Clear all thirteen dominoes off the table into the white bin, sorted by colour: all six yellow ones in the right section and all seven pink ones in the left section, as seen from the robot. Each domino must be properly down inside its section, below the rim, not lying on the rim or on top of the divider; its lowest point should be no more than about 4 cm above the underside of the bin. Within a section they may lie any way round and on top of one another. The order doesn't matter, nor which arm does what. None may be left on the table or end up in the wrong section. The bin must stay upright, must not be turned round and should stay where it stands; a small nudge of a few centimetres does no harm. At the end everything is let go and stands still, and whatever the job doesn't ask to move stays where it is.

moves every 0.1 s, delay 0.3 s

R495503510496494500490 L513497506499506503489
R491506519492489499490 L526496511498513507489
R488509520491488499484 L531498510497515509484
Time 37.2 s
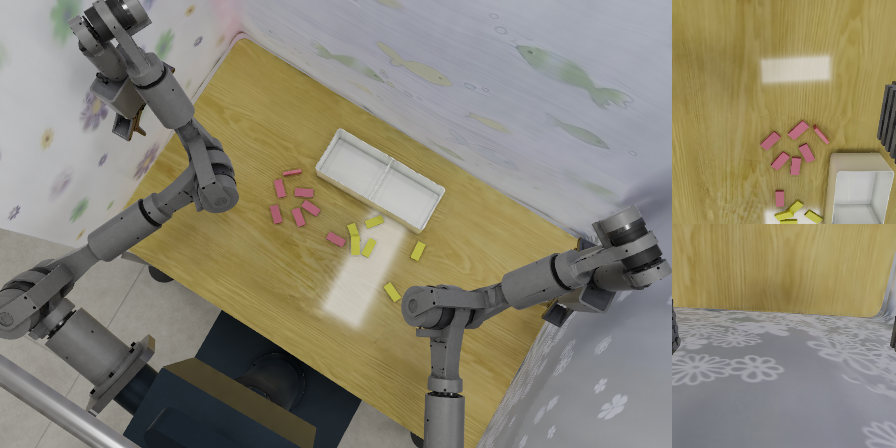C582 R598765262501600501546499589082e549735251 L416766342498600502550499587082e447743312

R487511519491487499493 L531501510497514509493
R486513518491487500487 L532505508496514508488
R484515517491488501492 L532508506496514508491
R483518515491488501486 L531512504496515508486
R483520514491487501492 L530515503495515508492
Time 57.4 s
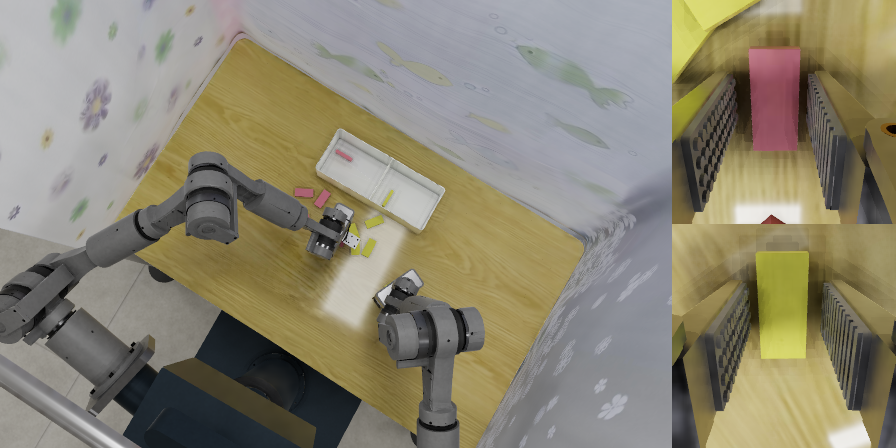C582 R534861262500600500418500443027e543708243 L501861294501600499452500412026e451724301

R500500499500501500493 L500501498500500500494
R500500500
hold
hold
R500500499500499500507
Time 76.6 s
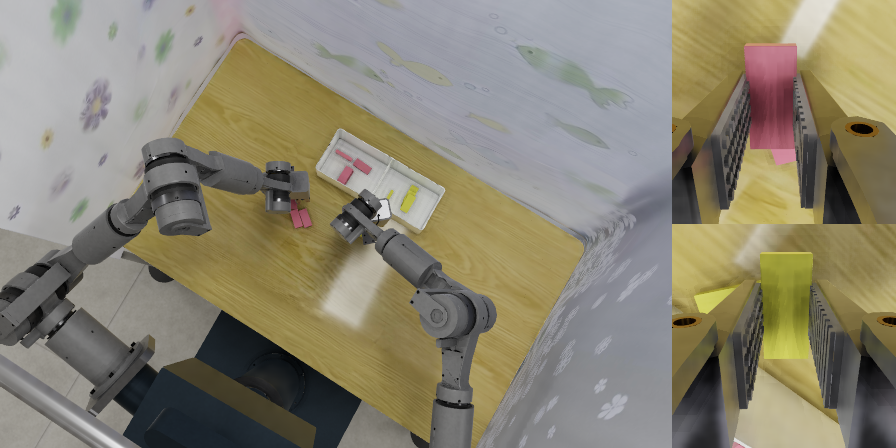C582 R520844302501600502400501492019e553724248 L481846320502600502600498493020e441704303

R534490518504526500500 L544483522501521499500
R533498517503525500500 L535491517501517500500
R500500500500500500500 L500500500500500500500
R500500500500500500500 L500500500500500500500
R509500503500508500500 L509495506501507501500
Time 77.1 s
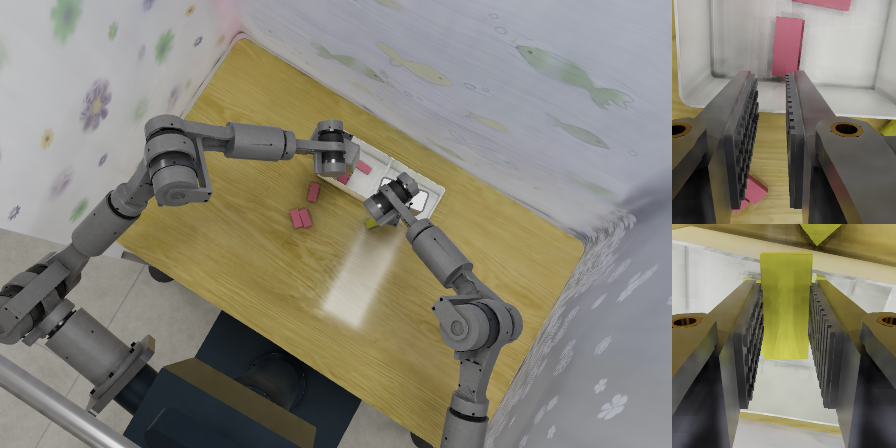C582 R538834312504600508410500543019e558717245 L505833334504600504587498450012e439712311

R506499503 L505499503
hold
hold
hold
hold
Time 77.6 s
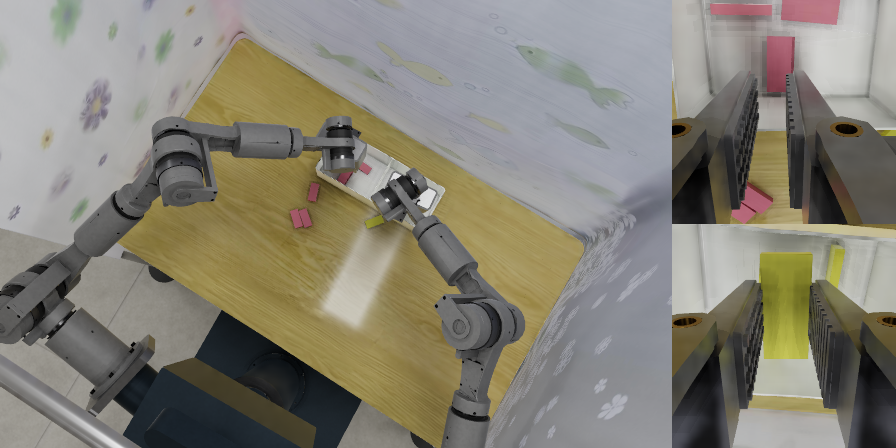C582 R539834312504600507410500544019e559717245 L505832335504600505586499450012e440714312

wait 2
R502507501501502500500 L489502493499494500500
R505513502501504500500 L477504486498489500500
R507519502500505500500 L466510481497486501519
R508523502500506500500 L460515479498483502519
R506526501500504500500 L467523482498486502516
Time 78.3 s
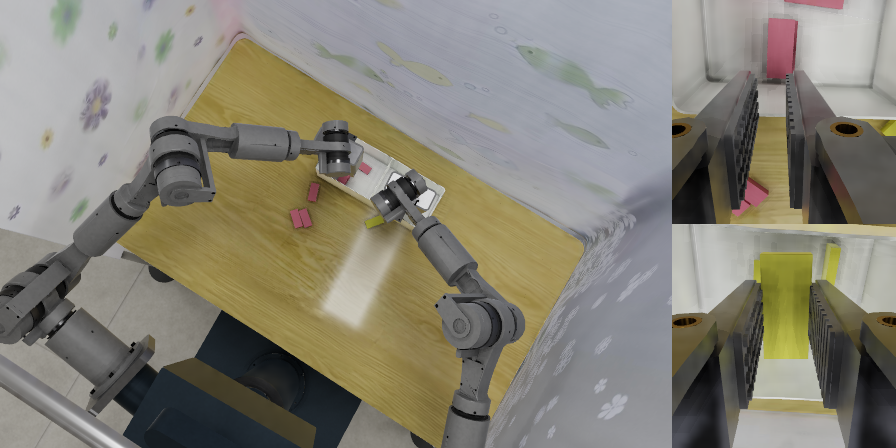C582 R540838312504600508412500547019e559720246 L499835329503600502592498460014e439712311

R503527501501502500500 L473532486498489502506
R501525500 L486538492499494501500
R500522499 L493542497
R500515498499500500514 L496530499
R501508499499500500511 L497518499
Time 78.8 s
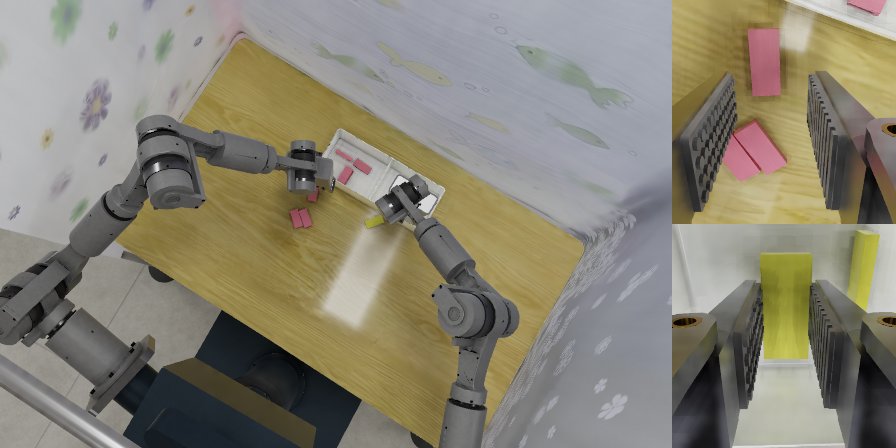C582 R542851313504599509415499552019e560727248 L486850322502600499598498479030e438709310

R500503500500500500508 L499508500
L499503500
hold
hold
hold
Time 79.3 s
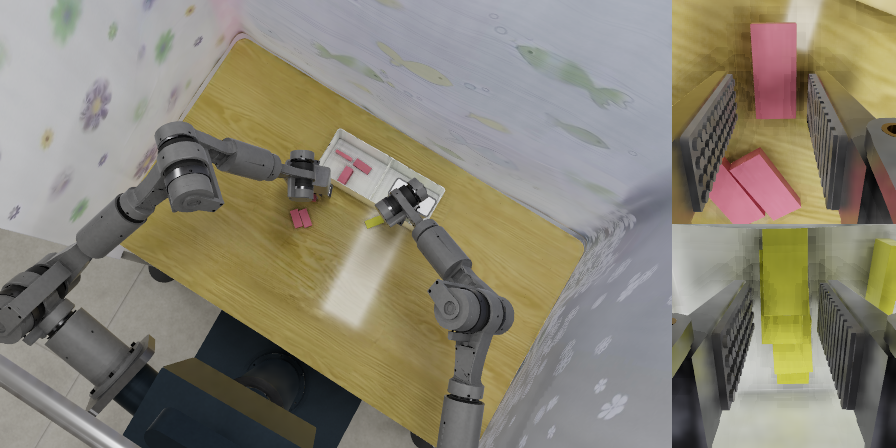C582 R543854313504600508415499552028e559729249 L486857322501600499598499480030e442716310

R500483500
R499465500
R489460497500504500500
R481461492500508501500
R466476485499512501514
R456489480498516501514
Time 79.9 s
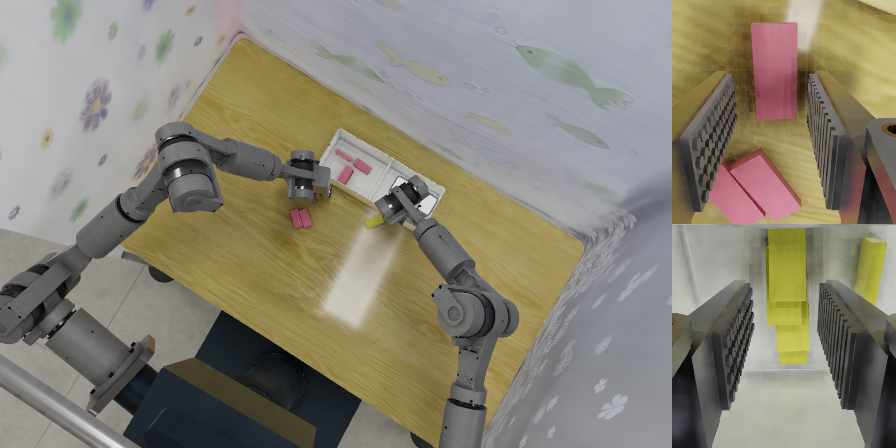C582 R541843312505600508416500555028e558723247 L486857322501600499598499480030e442716310

R460509482499514501512
R467525486499511500505
R482538491499506500500
R493548495
R499537497
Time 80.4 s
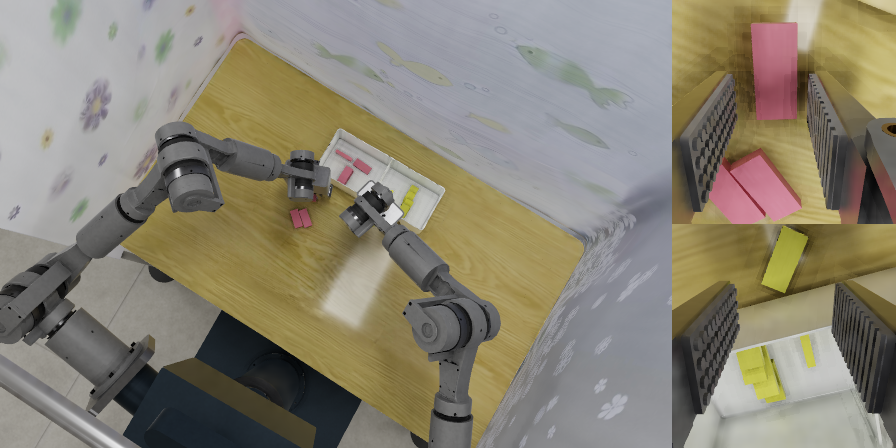C582 R520844303504600505433499575041e548719247 L486857322501600499598499480030e442716310

R500523498
R500510499
hold
hold
hold
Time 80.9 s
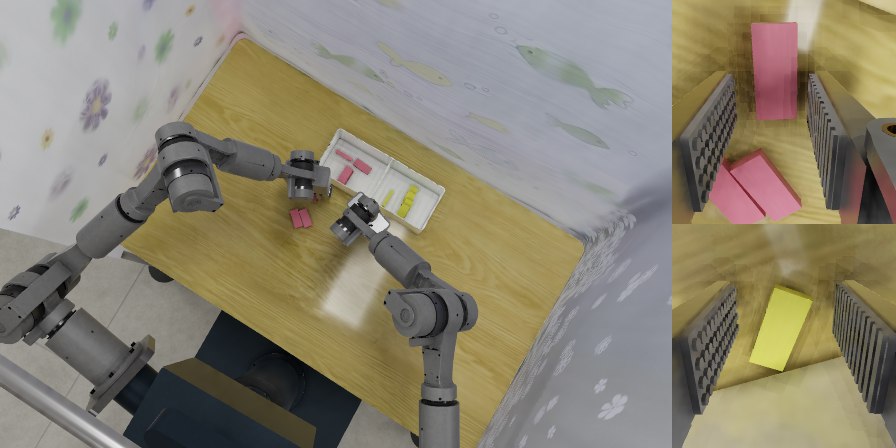C582 R520857302504600504434499575041e545728250 L486857322501600499598499480030e442716310

R502504502 L501503501501499500505
R504507504500501500500 L501507501501498500505
R502508503 L500509500
R500508500 L501509500
R500506499 L500506501
R500503500e506507501 L500503500
